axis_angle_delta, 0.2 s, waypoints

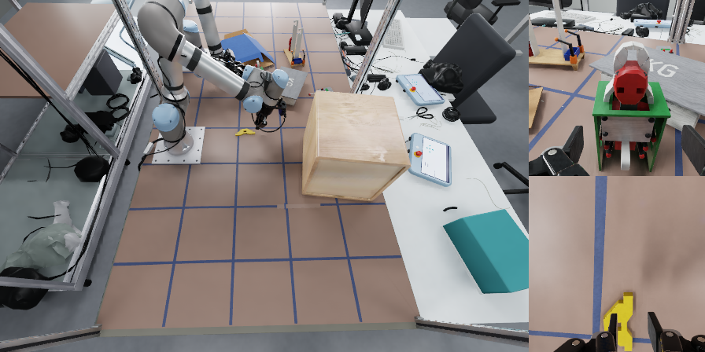R 420 -291 68, -34 -4 -94, 12 -99 -1, 32. L 385 68 126, 89 24 -39, 27 -96 3, 89. Camera 421 -1124 993, 3 49 -87, 100 -3 2

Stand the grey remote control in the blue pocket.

right position: 0.0 0.0 0.0; gripper: 3.2
left position: -0.9 -0.2 0.3; rotation: 0.95 0.31 -0.03 0.2
